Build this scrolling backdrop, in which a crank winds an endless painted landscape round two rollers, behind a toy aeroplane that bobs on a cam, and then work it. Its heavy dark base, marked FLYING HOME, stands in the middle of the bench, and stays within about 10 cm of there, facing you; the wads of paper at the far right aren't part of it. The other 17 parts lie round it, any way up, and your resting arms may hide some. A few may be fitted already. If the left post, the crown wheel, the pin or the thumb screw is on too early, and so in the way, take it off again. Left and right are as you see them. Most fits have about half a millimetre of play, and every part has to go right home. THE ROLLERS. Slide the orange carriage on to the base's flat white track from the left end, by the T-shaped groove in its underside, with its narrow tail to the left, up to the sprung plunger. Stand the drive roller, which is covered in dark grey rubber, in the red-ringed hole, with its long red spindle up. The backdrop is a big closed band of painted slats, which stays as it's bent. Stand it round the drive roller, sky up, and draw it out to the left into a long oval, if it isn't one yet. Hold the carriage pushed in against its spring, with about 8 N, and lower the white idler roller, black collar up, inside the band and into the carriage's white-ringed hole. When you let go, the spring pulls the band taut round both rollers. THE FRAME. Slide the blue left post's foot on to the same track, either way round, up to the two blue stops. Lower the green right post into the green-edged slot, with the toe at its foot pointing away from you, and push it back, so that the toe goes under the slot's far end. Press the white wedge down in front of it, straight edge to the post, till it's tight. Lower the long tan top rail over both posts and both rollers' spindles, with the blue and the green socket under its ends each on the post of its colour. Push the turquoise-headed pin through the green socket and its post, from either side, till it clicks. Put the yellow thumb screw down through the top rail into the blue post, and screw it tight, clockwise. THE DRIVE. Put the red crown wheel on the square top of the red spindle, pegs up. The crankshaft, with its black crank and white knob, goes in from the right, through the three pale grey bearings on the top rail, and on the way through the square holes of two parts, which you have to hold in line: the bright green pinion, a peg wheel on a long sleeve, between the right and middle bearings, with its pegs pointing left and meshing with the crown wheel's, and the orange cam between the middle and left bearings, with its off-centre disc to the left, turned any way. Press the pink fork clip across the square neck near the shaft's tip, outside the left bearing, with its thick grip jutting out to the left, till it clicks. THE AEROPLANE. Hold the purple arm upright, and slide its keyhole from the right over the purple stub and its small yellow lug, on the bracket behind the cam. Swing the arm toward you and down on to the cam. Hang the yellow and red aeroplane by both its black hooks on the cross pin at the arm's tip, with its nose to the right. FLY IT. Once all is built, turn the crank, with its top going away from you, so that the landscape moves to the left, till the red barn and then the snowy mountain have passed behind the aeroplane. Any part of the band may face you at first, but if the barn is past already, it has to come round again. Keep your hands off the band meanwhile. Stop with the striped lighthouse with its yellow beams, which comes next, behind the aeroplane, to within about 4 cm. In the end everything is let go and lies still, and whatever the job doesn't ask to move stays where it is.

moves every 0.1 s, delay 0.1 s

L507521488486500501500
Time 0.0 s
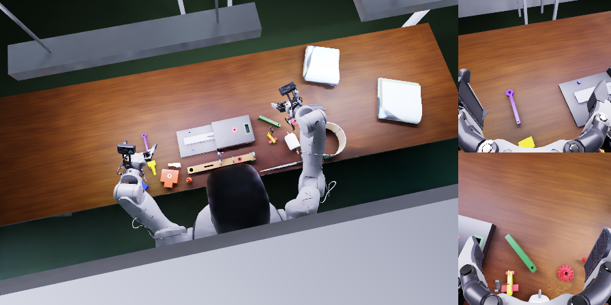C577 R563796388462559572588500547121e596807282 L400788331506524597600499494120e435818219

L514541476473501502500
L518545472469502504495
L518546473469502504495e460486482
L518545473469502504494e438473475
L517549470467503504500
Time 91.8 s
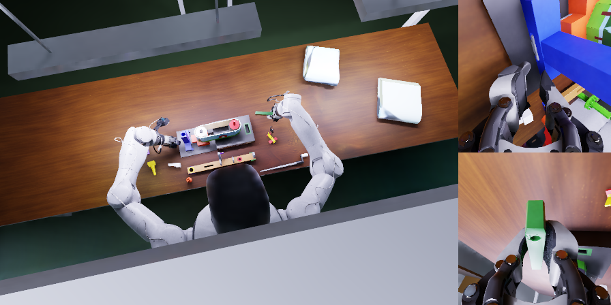C577 R556834382482595526499526404017e606782297 L431844342557582509582444492011e394767262

R486479506516478482490 L486498480511525506508
R485480503517479482490 L487498481511525505500
R483484499516479483490 L486499481512525505508
R480486497516479483490e504481503 L486499481512525506506
R481488495517479482490 L486499481512525506509
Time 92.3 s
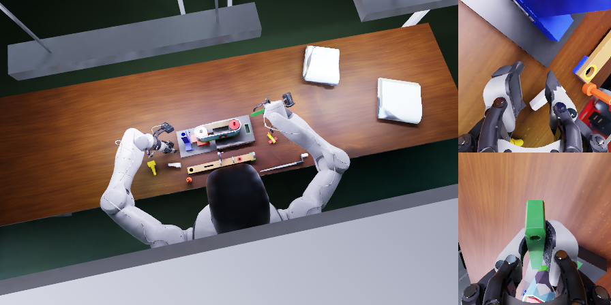C577 R548824385497587550545546423017e609771300 L425844331551586501570459442024e389764257

R480488493517479482490 L487499482512525505506
R479492489516480482490 L487500481512525505507e491503482
R478494488517480483490 L488499481512525505500e490475489
R478496487517480483490 L489500481512525505500
R479498485516481482490e497486505 L482499477512529507500e499429508
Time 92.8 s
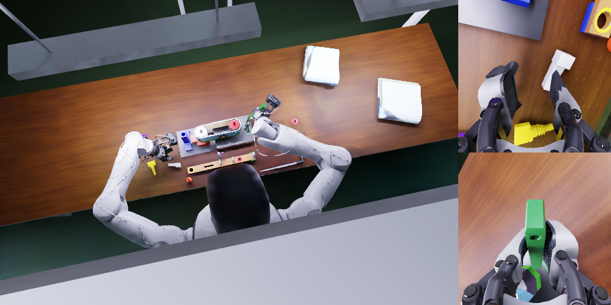C577 R538819382499568573579545459017e609767301 L422844324545589500542479412034e385761251

R480500484517481482490e495483507 L476499470513533508500e496450493
R480498485518480481490 L477498467514535508500e491471479
R481503482518481481490 L484498476508522505500e493484483
R481506480518482482490 L493499488503508502500
R484513477516484484490e487496509 L497499497
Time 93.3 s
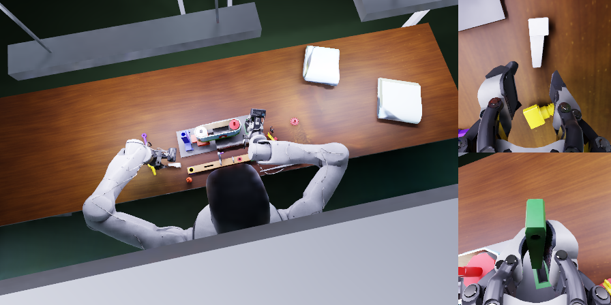C577 R528817375489542590598522502017e608762303 L416843314536593500500500400034e383743249

R487516476516486485490e484499510 L497500499
R492510485509492491490 L497500500e503491505
R497505494501498497490 L496500500e503491505
L496500500
L498500500
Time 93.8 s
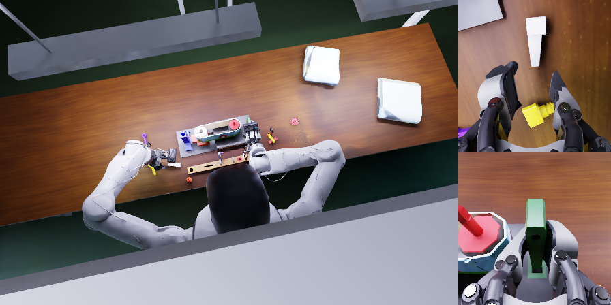C577 R524823366479527594598500522017e603762306 L416843314535594500499501400034e383740249

R499498501 L498501500
R499499501 L498500501
hold
hold
hold
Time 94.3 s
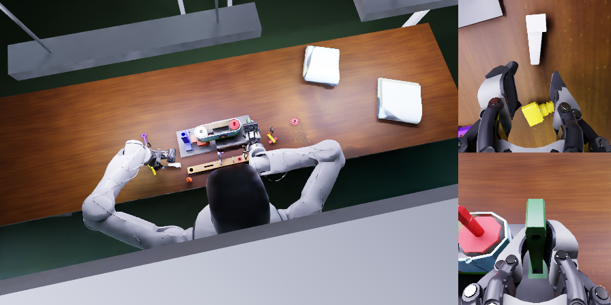C577 R524822366479527594598500522017e603762306 L415843314535594500500501400034e383740249

hold
R500502499
R501504499
R501506499
R500508499e491494506
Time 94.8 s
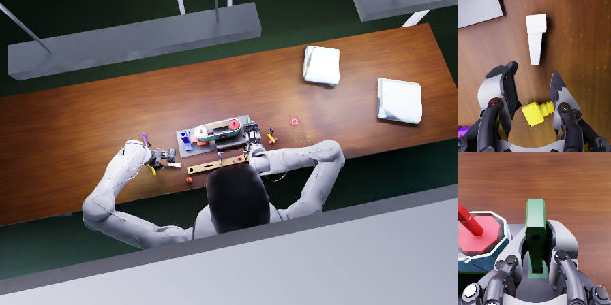C577 R524823366479527594598500522017e603762306 L415843314535594500500501400034e384740249

R500507499e488490508
R499505500
R500506500
R501507500
R500505499e493495504
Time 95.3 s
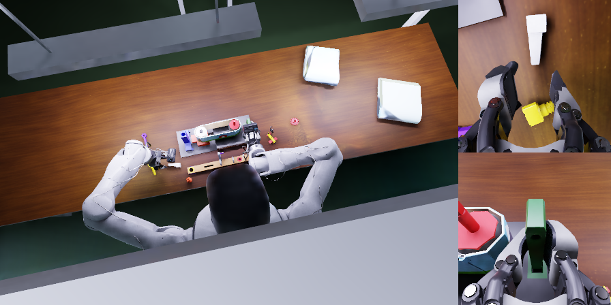C577 R524826367479526594598500522017e599761308 L415843314535594500500501400034e384740249

R500502499e494494504
hold
hold
hold
hold
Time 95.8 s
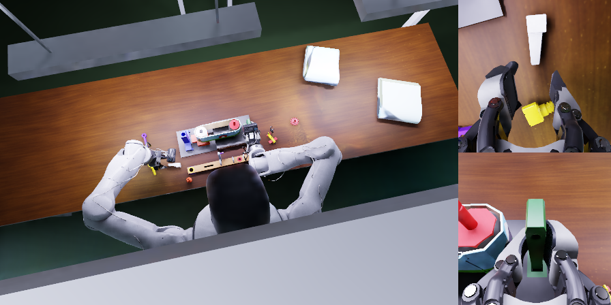C577 R524827366479527594598500522017e598760309 L415843314535594500500501400034e384740249

R500506499
R500511499
R500514499498500499490
R500512500e489496505
R500508500e488493506
R498502504
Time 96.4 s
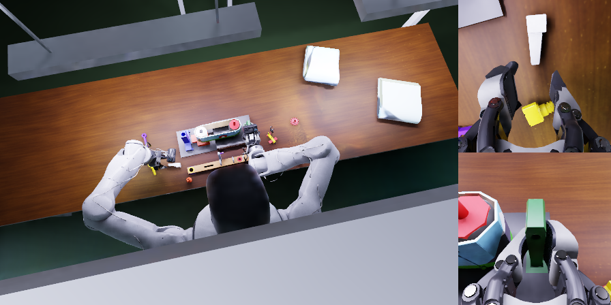C577 R524832366479529594598500522017e595760310 L415843314535594500500501400034e384740249

R498500507
R498500506
R498500506
R498501507e489491505
R499501504e488489505
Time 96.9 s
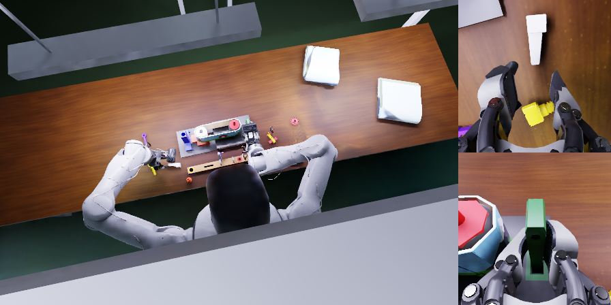C577 R523832369479528594598500522017e593759311 L415843314535594500500501400034e384740249

hold
hold
hold
hold
L506514500
L512527500
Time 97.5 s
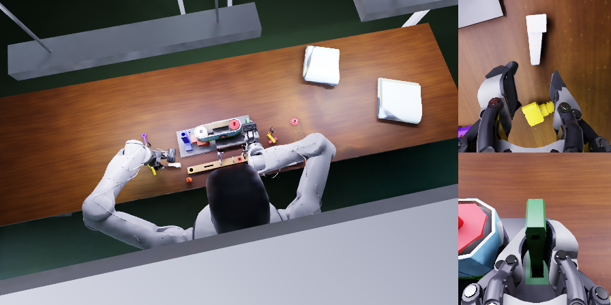C577 R523832370479528594598499522017e590756313 L416844314535594501500501400034e384740250

L509522496
L505518496
L505519499e508500515
L505514498e508497514
L500505497499501501465
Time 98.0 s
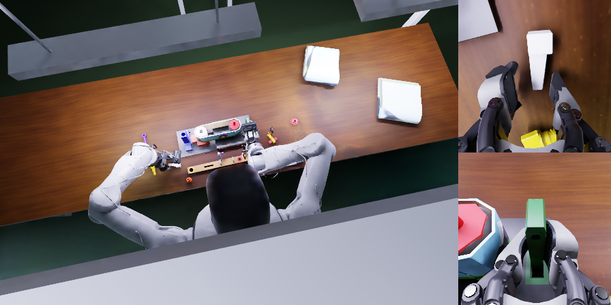C577 R523832370479528594598499522017e590756313 L420854314536593501500501400034e386742256

L499500500500500501465
L500500500500500500479
L500500499500500500486
L500501499500500500486
L500501499500500500486
L500492499
L500483500
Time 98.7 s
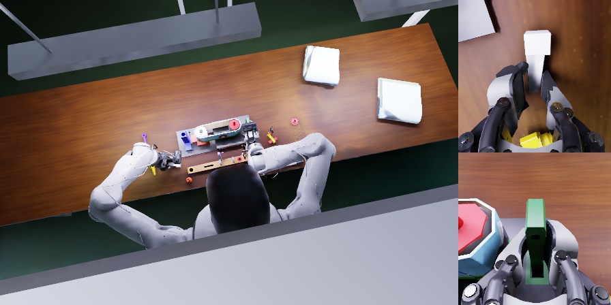C577 R523832370479528594598499522017e590756313 L420854314535594500500501400014e387741257

L500477502
L500477501
L500487501e502487500
L500496501e504491504
hold
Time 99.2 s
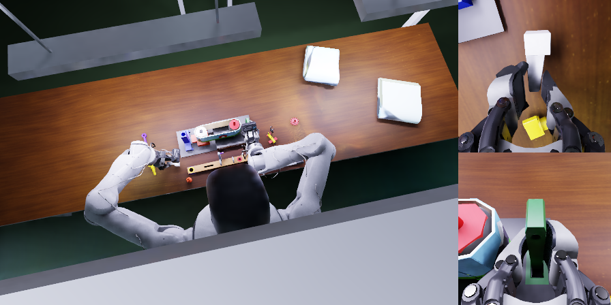C577 R523832370479528594598499522017e590756313 L420846314535594501500501400014e386737254

hold
hold
hold
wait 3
R500500500499500500514 L517481490503499496490
R500500500499500500510 L533462480507497492490
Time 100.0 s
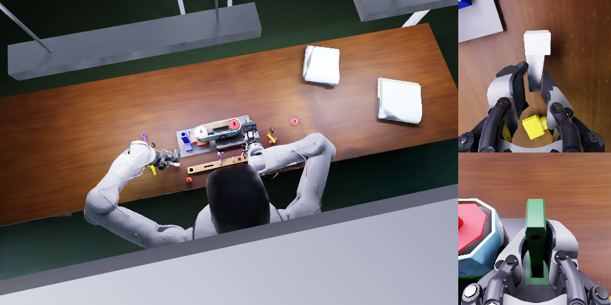C577 R523832370479528594598500522018e590756313 L422845313536593501500501400014e386735253

R502496490500500500506 L541453484510495489490
R505492480 L544452491510494488490
R507492475e508497497 L545453500510494487490
R507492475e508498497 L545454507510494486490
R507482473490502507504 L545455514509494487490
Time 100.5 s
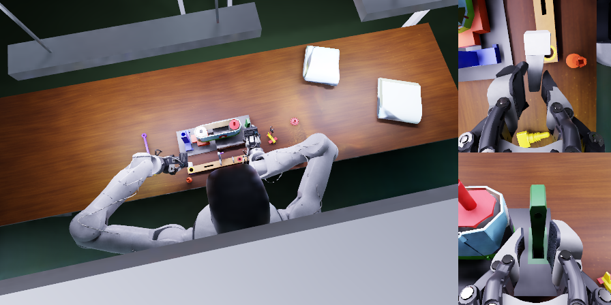C577 R524830361479529593598500522027e594754311 L443822309553582520512516402014e380733234

R508474470479504515500 L545456517509494487490
R493461482478500520508 L544459523508494487490
R480458492478496521506 L544462527506493487490
R470448498482491520508 L543466532504493488490e507498528
R464441498485487520506 L542469535503495489490e510500533
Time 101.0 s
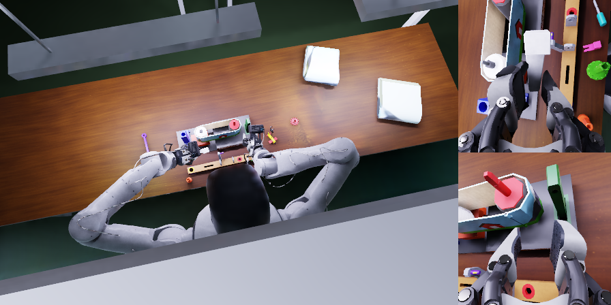C577 R520818348464556575592534518036e608741302 L467800321567563540531524408014e381730238

R465437497489484518506 L534477543503495490490
R467437497491482515500 L529483548502495491490
R471437496494479512500 L520491541500496493490
R474437496496477511500e509497489 L515494533500497495490
R481450505498479508500e501500499 L506498519500498498490
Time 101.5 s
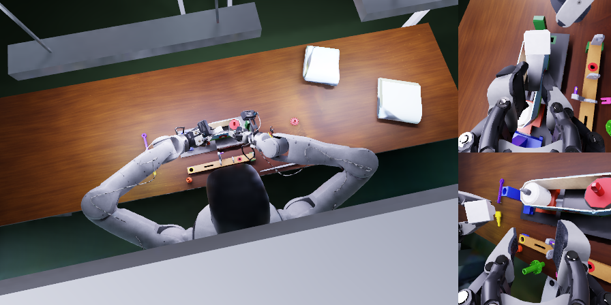C577 R502793343430556544571562534043e617731292 L481790341573550547542521412014e388729254

R485463514500481506500 L502499506e500506503
R493483512500490502500 Le498506499
R499494507
L498501501
L498501501
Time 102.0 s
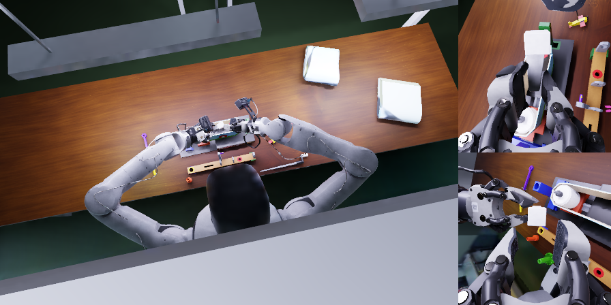C577 R496778345417551523555568549043e616730293 L483790345573549548544520413014e390731258

hold
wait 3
R493504502499501501500
R488508504498501501500
R487511503498501500500
R489508503498501500500
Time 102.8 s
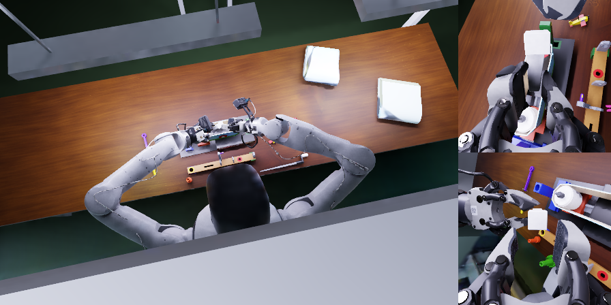C577 R493780346417550523555569547043e614730295 L483790345573549548544520413014e390731258

R491507502
R493505503
R494504502
R493504502
R493504502
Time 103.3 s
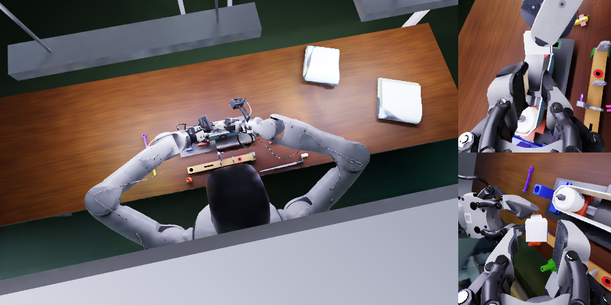C577 R489782347417551522555570545043e610730298 L483790345573549548544520413014e390731258

R494503502
R497501502500500501467
R499500501500500501467
R500500501500501500479
R499500501500501500486
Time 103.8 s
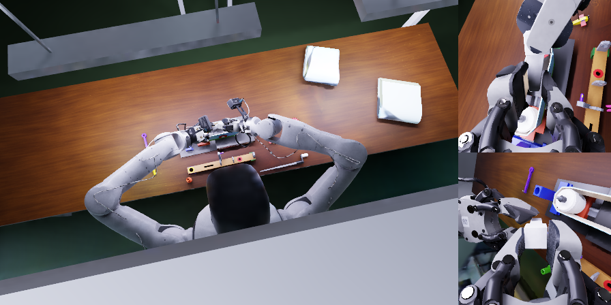C577 R487784347417551522555570545025e608730299 L483790345573549548544520413014e390731258

R499500501500500500486
R500499501500500500486
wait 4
L500500500500500500516
L500500500500500500516
L500500500500500500513
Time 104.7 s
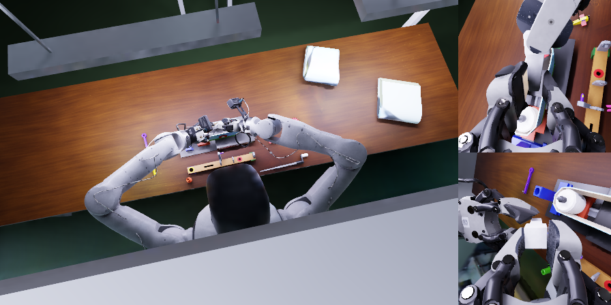C577 R487783347417551522555570545025e608730299 L483790346573549548544520413021e390731258

L500500500
L500500500
L500500500
hold
L492494494
L486490490
L484489492
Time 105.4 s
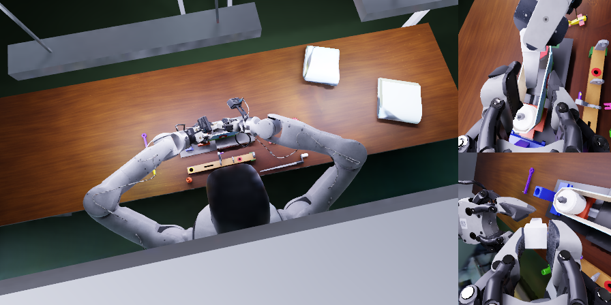C577 R487783347417551523555570545025e608730299 L481789344573549548544520413029e389731256

L491494495
L492495496
L492496495
L491495496
L493496496
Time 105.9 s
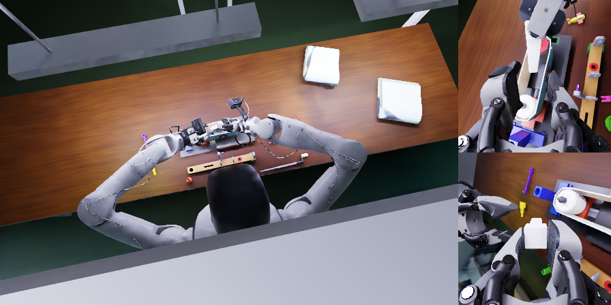C577 R487783347417551523555570545025e608730299 L476785341573549548544520413029e385731250

L494496496
L494497496
L494497496
L494497497
L496498499
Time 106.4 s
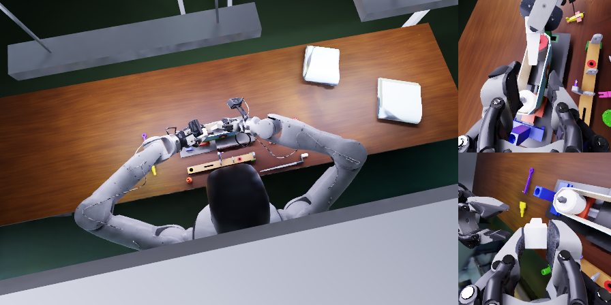C577 R487783347417551523555570545025e608730299 L474783339573549548544520413029e384731246

hold
hold
hold
R513515482500504492490 L478496489491494501500
R526529464499509483490 L456491479482488501500
R533540468499509479490 L445491482485483501500
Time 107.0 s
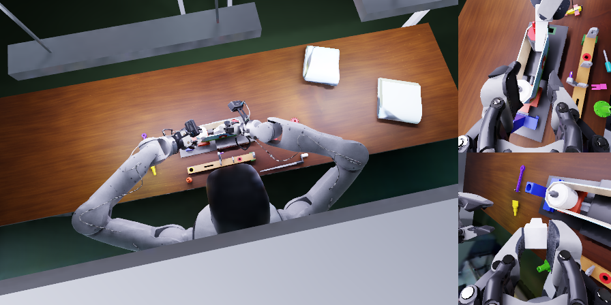C577 R490786346421555526560567543025e609729298 L470784336571553547547515413029e383730243

R535546484500509478490 L442497487489480502500
R537550499502509478490e494505507 L441501488492477502500e490525456
R537550506502508478490e489507512 L442500490495475502500e493528457
R536549516502507479490 L443499489497475500500
R536547523504506478490 L443499489498474500500
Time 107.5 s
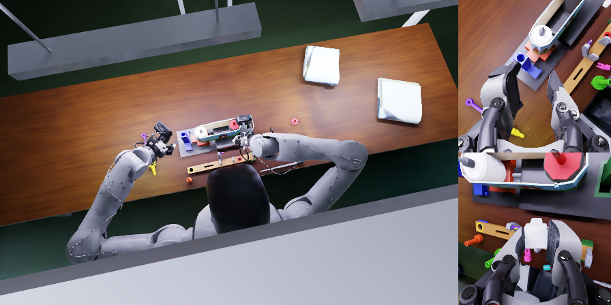C577 R511812341458582539590532529025e608728299 L436783329545566560580501440029e378740218

R530543533504505481490 L441498489501473500500
R523539538503504484490 L442497488503473500500
R518530535503503488490 L448500486503475499500
R512524527502501491490e472499512 L456501486503478499500
R505513514501501495490e479494506 L465503488503483499500
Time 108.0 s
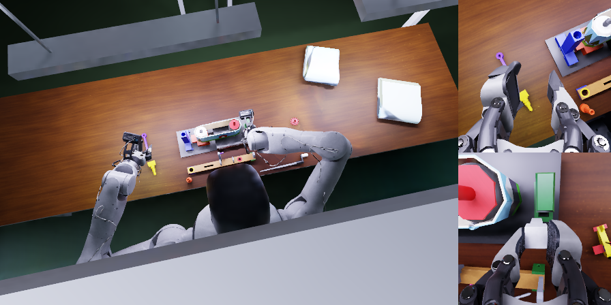C577 R524829356485587547597505523025e596730307 L408783323514566574598501480029e380751200

R501504504 L473505490503487499500e507503481
L486504495502492499500e504497489
L497503497
hold
hold
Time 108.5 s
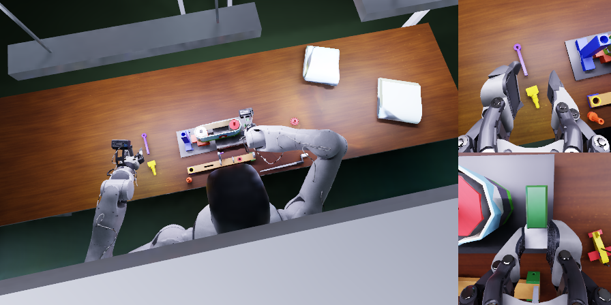C577 R525833360489587548598500522025e590729309 L397785319500563578600500501029e383754193

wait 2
R500503501
R500506501
R501508501
R500508500
R500508500e490496502
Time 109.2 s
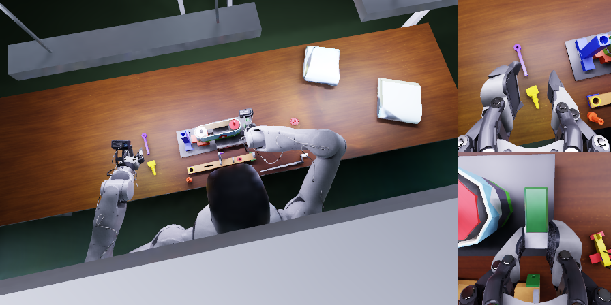C577 R525835360489587548598500522025e590729309 L397785319500563578600500501029e383754193

R500508500e488495502
R500504500
hold
hold
hold
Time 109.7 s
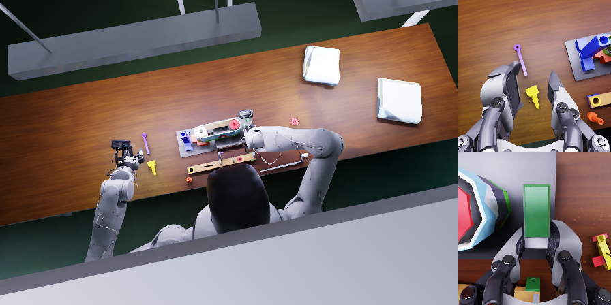C577 R525837360489587548598500522025e587729310 L397785319500563578600500501029e383754193

R500505501
R500510501
R500508499
R500507499
R500508500
R500509500e493500502
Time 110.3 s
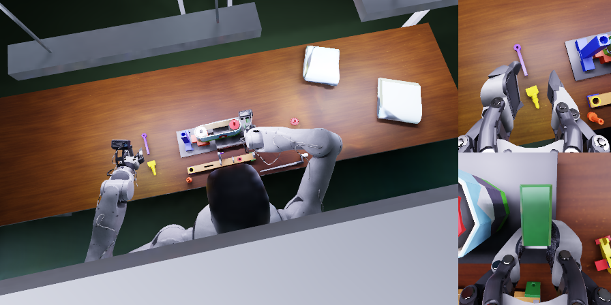C577 R525840361489587548598500522025e586730311 L397785319500563578600500501029e383754193

R500508498e492499502
R501507497
R501508496
R501508496
R501508496
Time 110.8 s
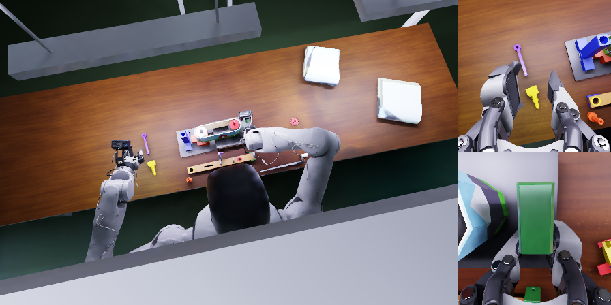C577 R525842361489586549598500522025e584730311 L397785319500563578600500501029e383754193

R501508496
R501508496
R501507496
R501507496
R501507496
R501507496
R501507496
R501507496
R501507496
R501507496
R501507496
R501507496
R501504497
R500500499
R500500499499500500521
R500501499499500500521
R500501499499500500515
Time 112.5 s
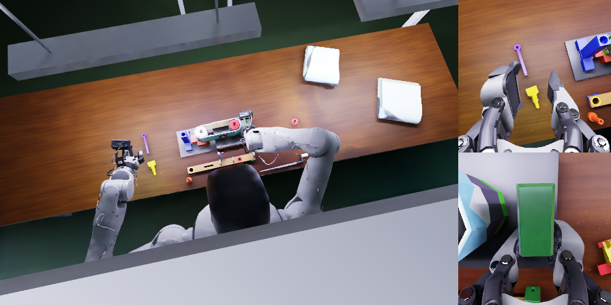C577 R525842361489587548598500522036e584730311 L397785319500563578600500501029e383754193

hold
hold
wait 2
R502490494
R503481489
R503475488
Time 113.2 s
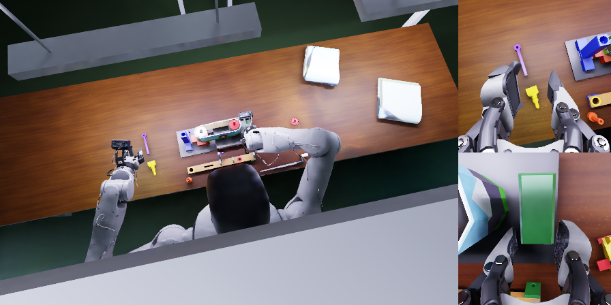C577 R525840359489587548598500522045e585728310 L397785319500563578600500501029e383754193

R503474488
R492472482501486501506
R482472476500473500506
R483481474500469499505
R483488475501468499500
